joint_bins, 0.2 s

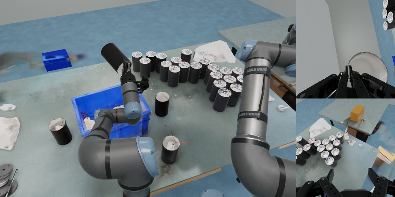R joints -127 -85 -73 -77 81 16, 344 -709 574, 36 -46 -81, -83 -56 -4, 88. L joints -105 -114 -98 44 96 104, 692 -68 504, 97 -16 21, 24 19 -95, 7. Camera -164 113 1103, 66 -24 -71, -34 -94 0

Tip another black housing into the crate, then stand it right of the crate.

128 128 128 128 128 128 255 108 128 143 80 161 84 1
